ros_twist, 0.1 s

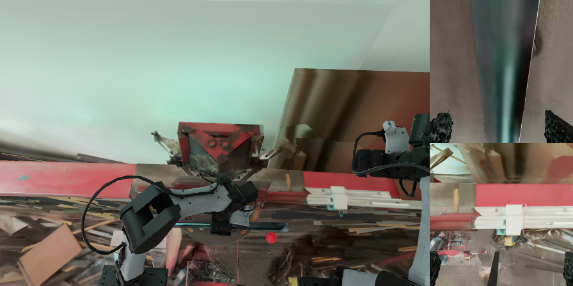R 278 -358 315, 48 0 -88, -2 -100 -1, 94. L 194 54 20, 1 13 -99, -100 -4 -2, 71. Camera -90 46 922, 57 3 -82, 6 -100 0

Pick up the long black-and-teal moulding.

right_twist: {linear: {x: 0.000, y: 0.000, z: 0.000}, angular: {x: 0.00, y: 0.00, z: 0.00}}
right_gripper: {position: 0.094}
left_twist: {linear: {x: 0.000, y: 0.000, z: 0.000}, angular: {x: 0.04, y: -0.02, z: 0.00}}
left_gripper: {position: 0.070}
